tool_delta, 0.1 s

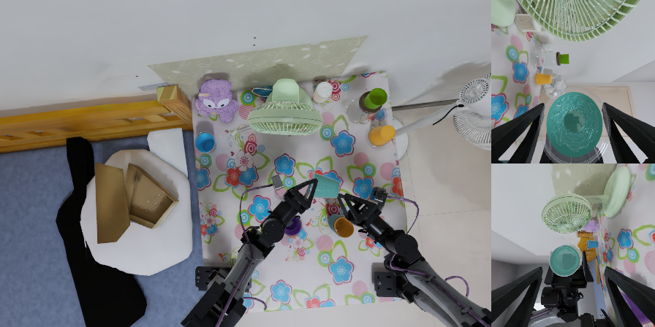R 229 849 -38, -72 4 69, 2 100 -4, 84. L 131 838 4, 67 1 74, 0 -100 1, 81. Camera 1057, -7 99 7, 100 7 0

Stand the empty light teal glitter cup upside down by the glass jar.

R497488526503501499500 L500500500500500500498
